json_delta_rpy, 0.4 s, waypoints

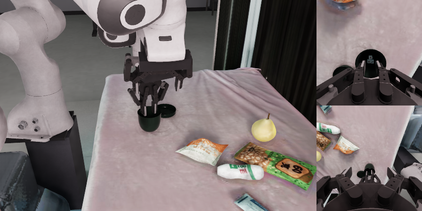R 342 -2 251, -2 38 -93, -100 -5 0, 85. L 330 210 76, 0 0 -100, -93 -37 0, 26. Camera 302 -596 538, 6 87 -49, 100 -7 0

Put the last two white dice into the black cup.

{"right": {"position": {"x": 0.0, "y": -0.1, "z": 0.0}, "rotation": {"roll": 0.1, "pitch": 0.0, "yaw": 0.0}}, "left": {"position": {"x": -4.0, "y": 8.6, "z": 36.6}, "rotation": {"roll": 0.2, "pitch": 0.2, "yaw": 0.1}, "grip": 0.31}}
